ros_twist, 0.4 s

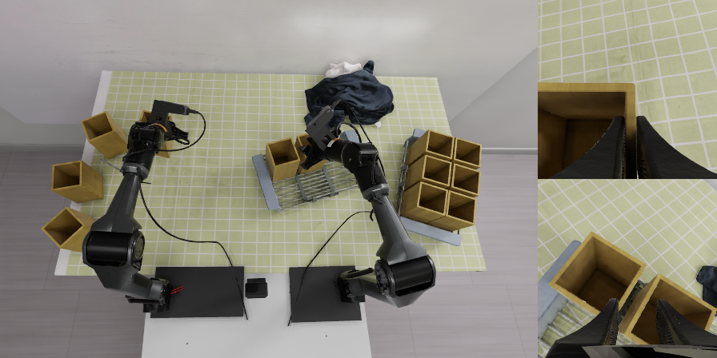R 381 -156 233, 51 37 -77, 71 -69 14, 30. L 478 259 188, 63 3 -78, -17 -97 -17, 6. Camera 3 0 982, 35 -5 -94, -4 -100 4

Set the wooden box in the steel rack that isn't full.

right_twist: {linear: {x: -0.016, y: 0.078, z: 0.022}, angular: {x: -0.05, y: -0.13, z: 0.45}}
right_gripper: {position: 0.030}
left_twist: {linear: {x: -0.093, y: -0.075, z: 0.008}, angular: {x: 0.14, y: -0.03, z: -0.42}}
left_gripper: {position: 0.000}
